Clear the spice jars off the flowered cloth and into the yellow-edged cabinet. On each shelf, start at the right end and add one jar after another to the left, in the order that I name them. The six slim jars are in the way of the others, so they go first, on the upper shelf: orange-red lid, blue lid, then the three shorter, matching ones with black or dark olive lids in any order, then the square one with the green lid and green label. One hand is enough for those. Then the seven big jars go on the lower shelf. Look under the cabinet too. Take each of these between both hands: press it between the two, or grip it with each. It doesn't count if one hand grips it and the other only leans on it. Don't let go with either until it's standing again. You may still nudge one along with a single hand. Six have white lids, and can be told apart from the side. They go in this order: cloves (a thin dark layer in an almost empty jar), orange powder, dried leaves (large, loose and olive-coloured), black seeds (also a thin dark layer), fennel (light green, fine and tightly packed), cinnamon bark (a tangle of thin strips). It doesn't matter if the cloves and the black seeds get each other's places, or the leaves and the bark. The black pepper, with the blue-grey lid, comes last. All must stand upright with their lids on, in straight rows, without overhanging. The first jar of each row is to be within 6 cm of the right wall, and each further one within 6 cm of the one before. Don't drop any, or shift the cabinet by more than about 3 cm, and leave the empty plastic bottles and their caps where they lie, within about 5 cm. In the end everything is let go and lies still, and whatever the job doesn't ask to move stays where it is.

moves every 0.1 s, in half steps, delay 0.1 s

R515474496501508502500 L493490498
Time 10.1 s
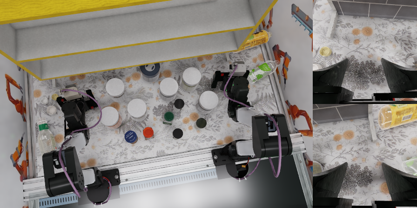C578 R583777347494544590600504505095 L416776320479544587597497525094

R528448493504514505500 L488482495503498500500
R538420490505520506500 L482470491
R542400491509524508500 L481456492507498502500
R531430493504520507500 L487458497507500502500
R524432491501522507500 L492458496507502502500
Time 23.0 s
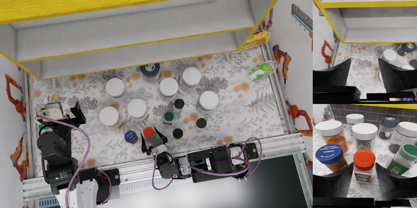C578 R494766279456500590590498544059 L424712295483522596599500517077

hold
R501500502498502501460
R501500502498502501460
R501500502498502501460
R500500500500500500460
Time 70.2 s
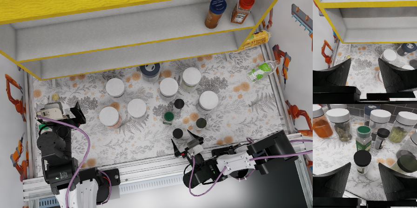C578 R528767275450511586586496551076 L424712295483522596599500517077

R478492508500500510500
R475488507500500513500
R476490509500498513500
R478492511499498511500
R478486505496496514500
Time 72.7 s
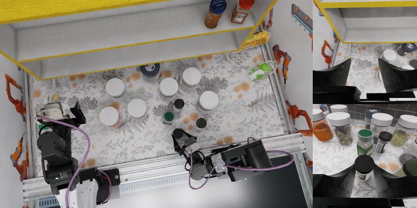C578 R524767278449506586586497551043 L424712295483522596599500517077

R497496500498502504460
hold
R497496500
R497496500
R497496500
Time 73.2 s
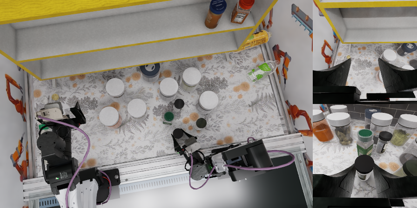C578 R524767278449506586586498551043 L424712295483522596599500517077

R497496500
hold
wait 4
R502476499
R502452499500500500490
R494426487500492500490
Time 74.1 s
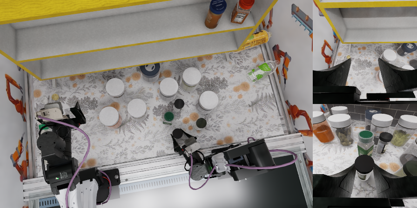C578 R524765278450506586586500551043 L424712295483522596599500517077

R491424476502486493490
R476426455507470484490
R461424439509458477490
R445414452511458475490
R435404468511462475490
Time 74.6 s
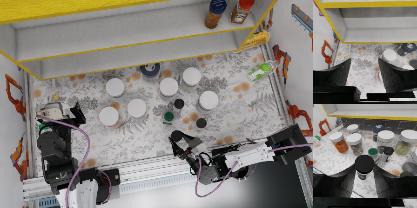C578 R520744272441504581580511558043 L424712295483522596599500517077

R435404506511474475490
R441406535511486475490
R454412561509496477490
R462412570506498479490
R470418577505502481490
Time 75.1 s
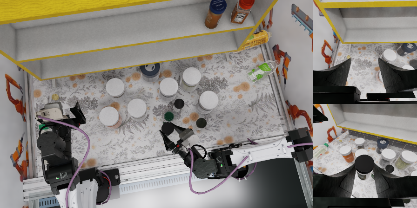C578 R510720279439504579579507560043 L424712295483522596599500517077

R476424582505502481490
R480432583502504480490
R486434587502504480490
R493432589502506483490
R500434591501506486490
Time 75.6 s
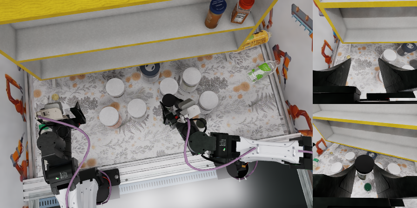C578 R512699300452505588588505548043 L424712295483522596598500517077

R506436593501506486490
R511436595501506486490
R519438596500508487490
R525440596501510489490
R523454585501508489490
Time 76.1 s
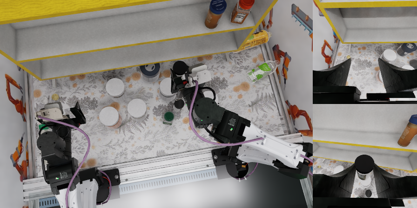C578 R521682322468506594595504532043 L424712295483522596598500517077

R518466573500506490490
R511476561500502490490
R500484547501498492490
R497488541501496492490
R494490536501496494490
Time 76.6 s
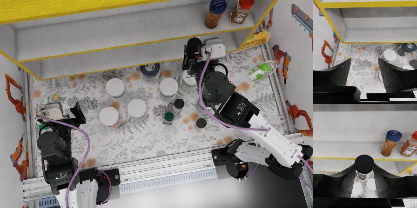C578 R530674335480506598598502520043 L424712295483522596598500517077

R494488536502496496490
R490488532502496496490
R487490529502496496490
R485490525502494496490
R485492525503494497490
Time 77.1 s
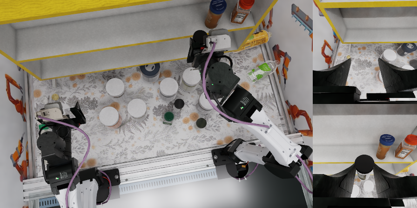C578 R534672339484507598599501516043 L424712295483522596598500517077

R485494525503494497490
R485492525503494497490
R482492525505494496490
R478492521505492496490
R474494516503492497490
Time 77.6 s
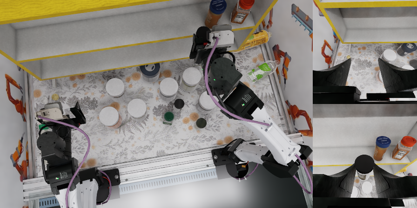C578 R537671342487507599599501513043 L424712295483522596598500517077

R473494514503490497490
R473496514503490497490
R475496513503490497490
R477496513504492499490
R484492508504494502490
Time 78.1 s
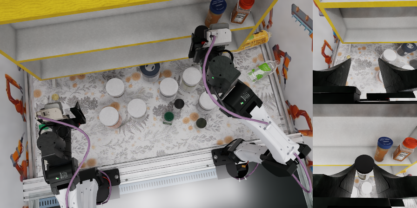C578 R535672343485508598599499516043 L424712295483522596598500517077

R493486504505498503490
R498484501504500505490
R500486500
R500494500
hold
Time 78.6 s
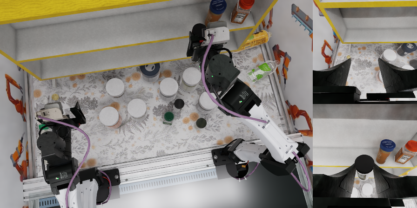C578 R533670343482506598598499518043 L424712295483522596598500517077

R501506502
R500506500
R500506500
R500506500
R500506500
R500504500
R500506500
R500506500
R500504500
R500504500
R500504500
R500504500
R500504500
R498504523
R493504545
R491500567
R486492574
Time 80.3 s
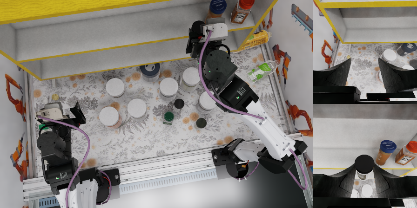C578 R533672348485508599599498515043 L424712295483522596598500517077

R483482574505494503490
R482476566507492505490
R486474545507492505490
R486488530509492505490
R488500517509494505490
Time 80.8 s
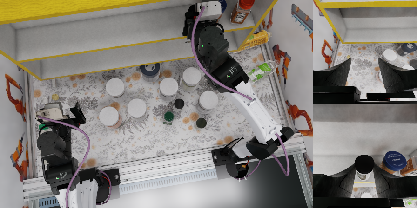C578 R532674362486510598599498515043 L424712295483522596598500517077

R491508515509494505490
R496508511505496503490
R499502506507496502490
R500494500509496505490
R500500500508496504490
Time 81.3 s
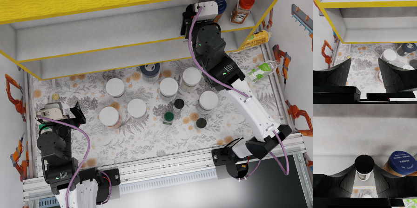C578 R530679365484510598599498516043 L424712295483522596598500517077

R502498496508498504490
R506496492507498502490
R507502489
R508508488
R507508489
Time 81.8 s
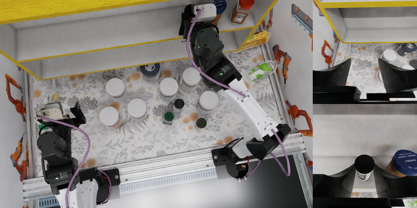C578 R529680366484506599599500516043 L424712295483522596598500517077

R508508491
R506508492
R507508489
R507508489
R506508492
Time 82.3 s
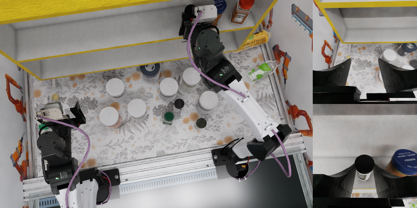C578 R529680366484504599599501516043 L424712295483522596598500517077

R506508492
R505508493496498495490
R505510493496498495490
R505508496
R503508497
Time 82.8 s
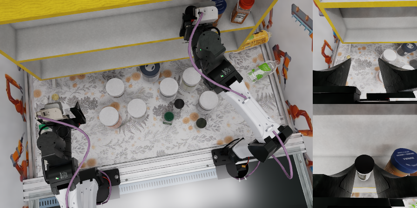C578 R530680365483504598599501517043 L424712295483522596598500517077

R503508500
R503508500
R503508500
R503508500
R503508500
R501508502
R501508502
R501506502
R500506500
R500506500
R500506500
R500506500
R500504500
hold
R501500502500500500524
R500496500500500500524
R504494476500500500522
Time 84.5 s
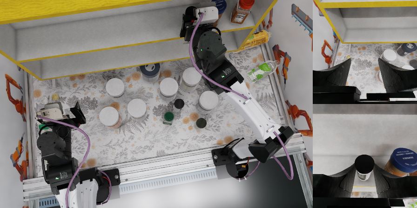C578 R530682364482507598598499518054 L424712295483522596598500517077

R504472455507500505500
R507458430512500511500
R512440410516500513500
R512442405517498517500
R514458410517498517500
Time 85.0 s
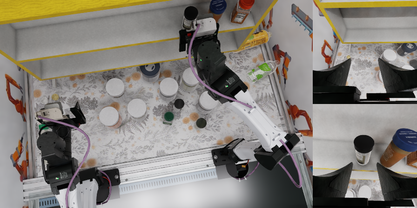C578 R532687353481515597598494520066 L424712295483522596598500517077

R514478419514498517500
R507498430511494517500
R501506435511492520500
R499512436509490521500
R494490455512492524500
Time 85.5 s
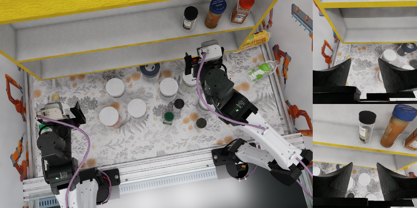C578 R536694336476518595596491526066 L424712295483522596598500517077

R490484459513492528500
R487490456511490530500
R483506444511486530500
R481486458513490531500
R480484462512490534500
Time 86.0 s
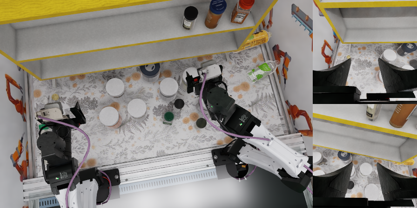C578 R537706325468522592593490534066 L424712295483522596598500517077

R478486461512488534500
R481504451508486532500
R480488462510488531500
R478486467509488534500
R477496462508486532500
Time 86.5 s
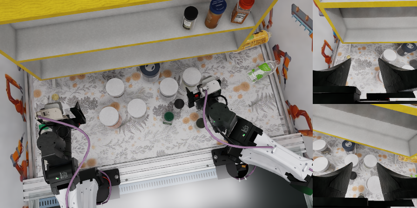C578 R537716316461525589590491542066 L424712295483522596598500517077

R476512452505484532500
R474492465505486532500
R475492469505488532500
R473500468504486530500
R473518458502484527500
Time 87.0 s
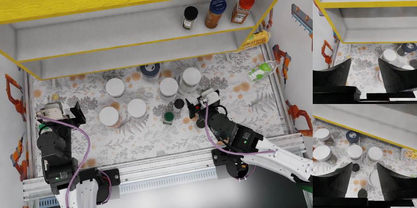C578 R538727308454527584586492550066 L424712295483522596598500517077

R473500468503486529500
R474502475500490528500
R477510478499492527500
R474528472498490525500
R472510479499490527500
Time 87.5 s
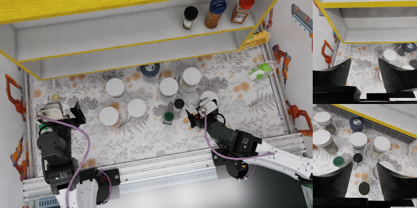C578 R539741301449533579582491557066 L424712295483522596598500517077

R472506484499492527500
R471500490500494528500
R470506489499494527500
R468496490499494527500
R464484494500496531500
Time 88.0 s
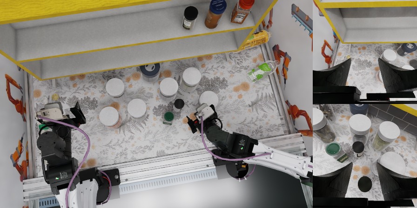C578 R541754297449540576580489560066 L424712295483522596598500517077

R463478496501496533500
R463478496501496530500
R463474496501496530500
R462468498503496532500
R462470498503496532500
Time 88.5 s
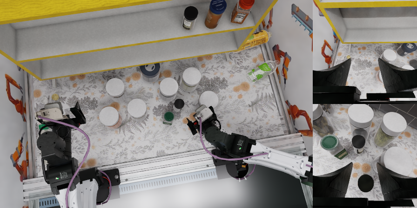C578 R542759296449542575579490560066 L424712295483522596598500517077

R462472498501496530500
R463472499501496530500
R462466500504498530500
R462462500504498530500
R463458502504498530500
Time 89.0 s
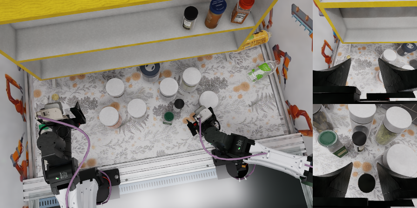C578 R542762296448544573578490561066 L424712295483522596598500517077

R463456502504500530500
R463456502504500530500
R464456504504500530500
R468456505506500529500
R474462506505500525500
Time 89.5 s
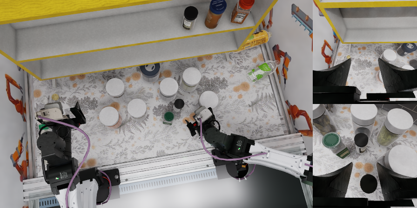C578 R540761295446541573579493562066 L424712295483522596598500517077

R478470505505500519500
R483478504503500513500
R488484502502500509500
R494490502
R498494501
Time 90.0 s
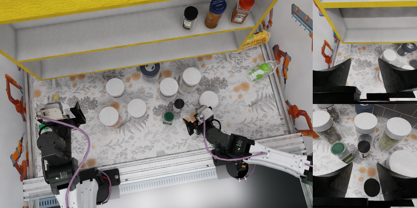C578 R537757296443535574579500561066 L424712295483522596598500517077

hold
hold
hold
R494510508508500504500
R486518517515500509500
R482526525517500512500
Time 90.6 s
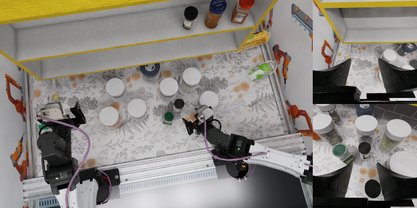C578 R536757296442533574579501561066 L424712295483522596598500517077

R480520532519500510500
R472500538520500515500
R470500535517498514500
R470502530515496511500
R475504523513494510500
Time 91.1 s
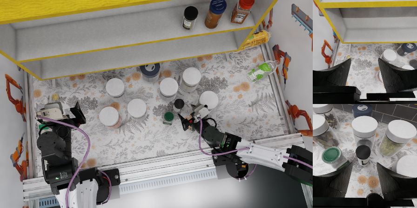C578 R533762303443524578581500559066 L424712295483522596598500517077

R480510516508492506500
R489518506504492502500
R494524502500492497500
R497532500498492494500
R497538503496494493500
